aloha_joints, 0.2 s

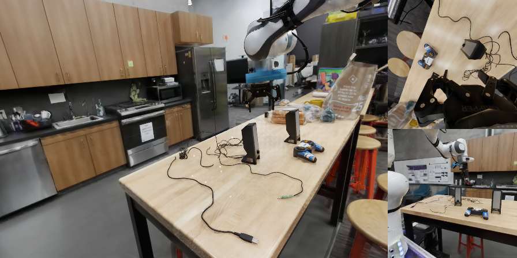R joints 6 1 -15 -113 -6 117 40, 563 -112 209, 0 -11 -99, 73 68 -7, 88. Camera 62 558 399, 80 -52 -30, -56 -82 -8
[0.103, 0.026, -0.261, -1.967, -0.107, 2.038, 0.705, 1.00]

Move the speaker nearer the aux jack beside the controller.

[0.153, 0.154, -0.223, -1.793, -0.042, 1.866, 1.066, 1.00]
